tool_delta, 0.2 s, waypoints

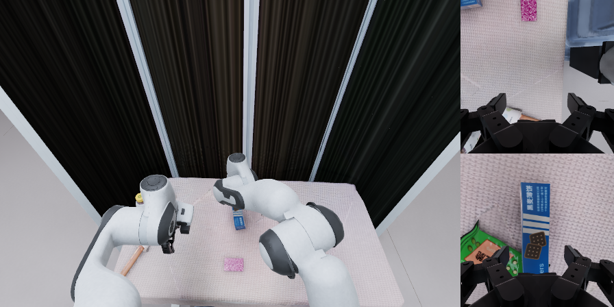R 16 1043 677, 0 100 0, -99 0 -12, 76. L -216 842 396, -2 100 -1, -5 -1 -100, 85. Camera 1151, -1 72 70, 100 2 0

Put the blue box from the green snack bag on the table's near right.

R501499500501499500499
